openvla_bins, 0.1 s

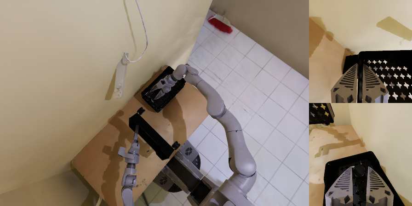R -7 -63 1255, -58 45 68, -46 -87 18, 57. L -122 172 1120, 10 -88 46, 21 -44 -87, 17. Camera 1366, -1 -23 -97

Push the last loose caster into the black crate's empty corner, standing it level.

129 128 129 128 128 128 124 128 128 128 128 128 128 0
